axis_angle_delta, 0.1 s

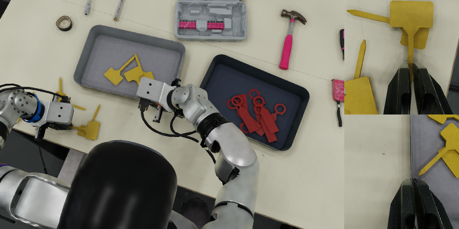R 305 85 37, 5 64 -77, 99 5 10, 3. L 186 268 12, 8 -48 -88, -98 -18 0, 5. Camera 15 -63 925, 29 9 -95, 30 -95 0

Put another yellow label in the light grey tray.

right position: 0.0 0.0 0.0; rotation: 0.92 0.14 0.36 0.1; gripper: 0.0
left position: 0.3 -0.3 2.4; rotation: -0.15 0.97 -0.20 0.4; gripper: 0.0
